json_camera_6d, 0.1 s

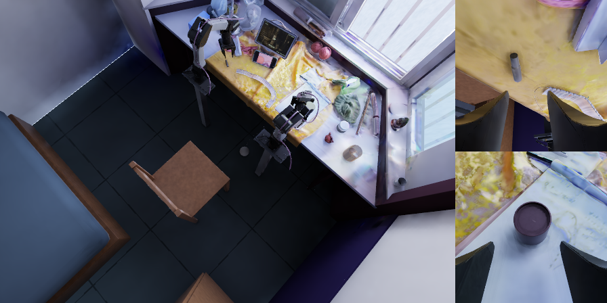R 454 -319 1756, 14 -79 59, 99 14 -4, 80. L 7 -639 1853, 5 39 92, 97 -23 4, 45. Camera 1650, 0 -29 -96
{"right": {"position": [0.454, -0.319, 1.756], "rotation": [0.050, -0.592, -0.804, 0.989, 0.141, -0.042], "gripper": 0.080}, "left": {"position": [0.007, -0.639, 1.853], "rotation": [-0.230, -0.889, 0.395, 0.972, -0.233, 0.042], "gripper": 0.045}}

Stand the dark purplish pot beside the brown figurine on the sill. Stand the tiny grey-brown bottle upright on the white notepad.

{"right": {"position": [0.463, -0.337, 1.782], "rotation": [0.083, -0.607, -0.790, 0.983, 0.180, -0.035], "gripper": 0.081}, "left": {"position": [-0.006, -0.616, 1.883], "rotation": [-0.241, -0.873, 0.424, 0.970, -0.226, 0.086], "gripper": 0.045}}
